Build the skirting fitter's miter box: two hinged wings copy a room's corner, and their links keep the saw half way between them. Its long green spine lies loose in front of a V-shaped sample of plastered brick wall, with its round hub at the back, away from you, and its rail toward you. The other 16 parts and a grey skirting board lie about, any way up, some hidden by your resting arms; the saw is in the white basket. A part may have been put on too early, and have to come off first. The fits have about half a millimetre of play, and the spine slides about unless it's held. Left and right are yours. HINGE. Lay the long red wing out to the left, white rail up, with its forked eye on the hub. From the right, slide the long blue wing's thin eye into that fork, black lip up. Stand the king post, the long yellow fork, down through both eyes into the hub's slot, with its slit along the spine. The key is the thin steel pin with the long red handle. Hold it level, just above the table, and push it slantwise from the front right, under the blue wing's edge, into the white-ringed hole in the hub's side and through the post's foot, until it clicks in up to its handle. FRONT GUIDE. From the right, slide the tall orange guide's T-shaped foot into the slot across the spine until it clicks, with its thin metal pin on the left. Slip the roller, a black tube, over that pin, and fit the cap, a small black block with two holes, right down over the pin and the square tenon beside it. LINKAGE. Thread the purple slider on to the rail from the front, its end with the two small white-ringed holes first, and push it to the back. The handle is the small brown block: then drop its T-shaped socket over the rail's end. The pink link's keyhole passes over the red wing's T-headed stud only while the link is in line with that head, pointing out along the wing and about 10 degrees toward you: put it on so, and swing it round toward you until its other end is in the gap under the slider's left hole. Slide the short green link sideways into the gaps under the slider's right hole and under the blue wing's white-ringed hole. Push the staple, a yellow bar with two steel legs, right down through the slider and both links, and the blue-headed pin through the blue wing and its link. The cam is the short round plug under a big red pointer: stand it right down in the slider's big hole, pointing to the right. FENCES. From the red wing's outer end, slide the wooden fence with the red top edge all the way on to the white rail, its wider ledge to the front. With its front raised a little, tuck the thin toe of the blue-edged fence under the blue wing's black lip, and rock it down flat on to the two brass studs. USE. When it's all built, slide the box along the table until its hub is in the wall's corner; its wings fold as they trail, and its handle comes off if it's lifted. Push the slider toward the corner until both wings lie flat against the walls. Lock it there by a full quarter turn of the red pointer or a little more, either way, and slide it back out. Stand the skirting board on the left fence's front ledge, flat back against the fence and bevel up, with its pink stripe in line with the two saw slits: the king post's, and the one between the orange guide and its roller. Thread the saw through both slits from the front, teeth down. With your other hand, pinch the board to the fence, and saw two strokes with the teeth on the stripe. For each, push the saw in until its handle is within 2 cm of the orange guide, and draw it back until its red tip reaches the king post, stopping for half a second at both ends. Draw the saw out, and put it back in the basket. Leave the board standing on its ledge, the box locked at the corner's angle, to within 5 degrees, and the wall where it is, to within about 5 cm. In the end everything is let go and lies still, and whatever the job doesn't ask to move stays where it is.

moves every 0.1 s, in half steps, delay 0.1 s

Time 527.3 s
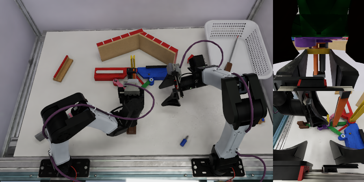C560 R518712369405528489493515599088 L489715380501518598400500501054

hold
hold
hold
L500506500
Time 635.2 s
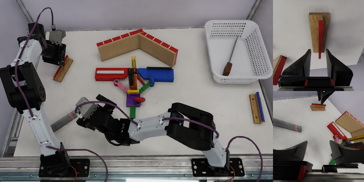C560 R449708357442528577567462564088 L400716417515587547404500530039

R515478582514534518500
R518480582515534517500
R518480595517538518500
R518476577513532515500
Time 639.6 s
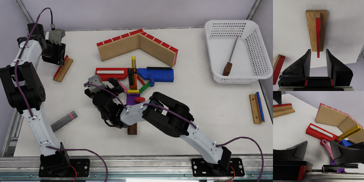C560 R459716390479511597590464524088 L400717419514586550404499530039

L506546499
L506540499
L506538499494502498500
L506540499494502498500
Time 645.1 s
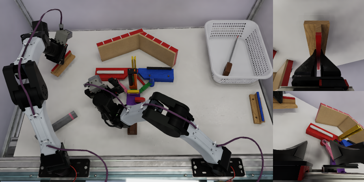C560 R459716390479511597590464524088 L403716420519588544414494550008

L551512456482566501493
L551512456481568498493
L554510456482568497493
L555508454484568495493
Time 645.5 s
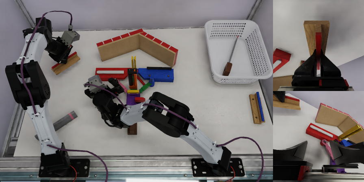C560 R459716390479511597590464524088 L409713417527590535431493572008

L555506452484568495493
L558504451483568492493
L559502450485568491493
L560502448484568488493
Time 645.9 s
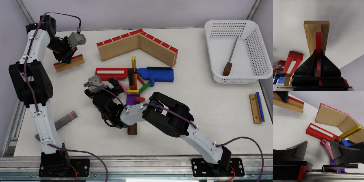C560 R459716390479511597590464524088 L415711415534591525454493589008

L560502442485566486493
L561500444487566485492
L561502441485564483492
L549504450487550485493
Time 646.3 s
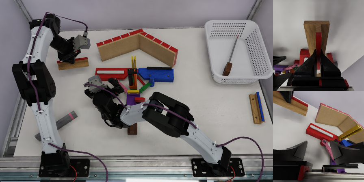C560 R459716390479511597590464524088 L421708412540591514481493598008

L539520457485534486493
L528534461484522488493
L523540464483514489492
L520546465483512489493
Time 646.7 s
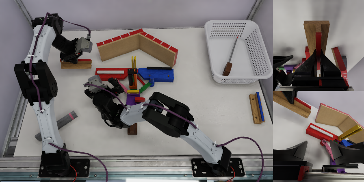C560 R459716390479511597590464524088 L425707411543590508496493600008

L521548466483510489493
L520546470486508489492
L521542473486508489493
L520538475487506490493
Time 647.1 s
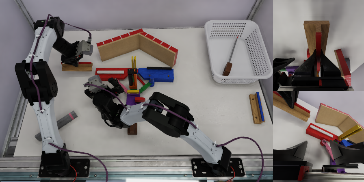C560 R459716390479511597590464524088 L425711409543590506498495600008

L521532476487506490492
L521532473486506489493
L519526472486506489493
L518526471486506489493
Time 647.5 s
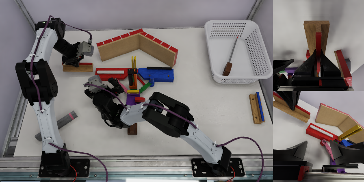C560 R459716390479511597590464524088 L425712410544590506498494600008

L518526471485506491493
L516526469485506491493
L515524471486504492493
L511518476488504493493
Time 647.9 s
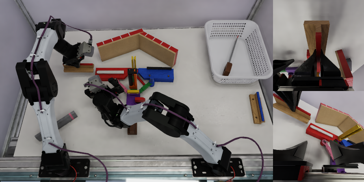C560 R459716390479511597590464524088 L426714409545589505499495600008

L508510483491502495493
L503502492
L501496496
L500492500
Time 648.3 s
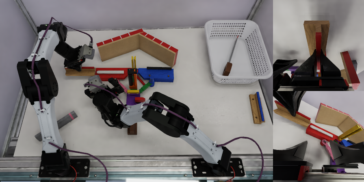C560 R459716390479511597590464524088 L428716407548588500500500600008

L499492502
L499492504
L498492506
L498492506
L498494506
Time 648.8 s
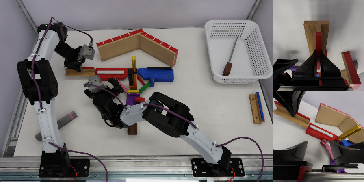C560 R459716390479511597590464524088 L428716406548588499500501600008

L499494504
L499496504
L498496503
L499498502
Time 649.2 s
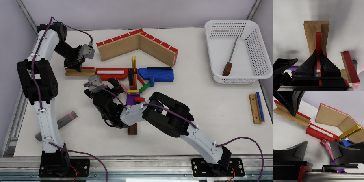C560 R459716390479511597590464524088 L428716407548588500500500600008

L499500502
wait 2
L500496497
L501494493500502500493
L499494494
L499494494
L501496493
L501498496
L501500496
L501504496
L501504496
L501506496
L501506496
L501506496
L501506496
L501506496
L501504496
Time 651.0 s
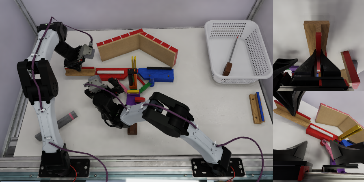C560 R459716390479511597590464524088 L428716406548588499501501600008

hold
L500496503
L500492503
L500492503
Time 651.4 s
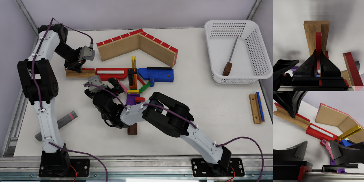C560 R459716390479511597590464524088 L428717405548588497501502600008

L499492502
L500492500
L500494500
hold
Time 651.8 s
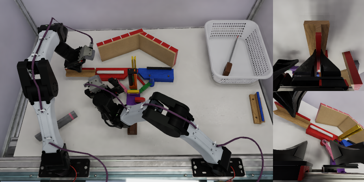C560 R459716390479511597590464524088 L428717406548588499501501600008

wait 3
L499492502
L499484504502500501493
L499484504
L498486506
L499490504
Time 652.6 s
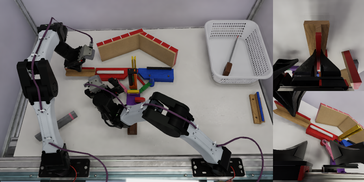C560 R459716390479511597590464524088 L428716406548588499501500600008

L499492504
L499494504
L499496504
L499498504
L499498504
L499498504
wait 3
L498502503
L499506504
L499508504
L499512504
L503512502
L506512499
L508510499
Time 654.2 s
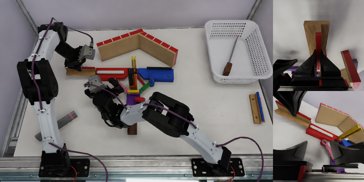C560 R459716390479511597590464524088 L428716407548588500502499600008

L510508497
L508506499
L508506496
L510506497
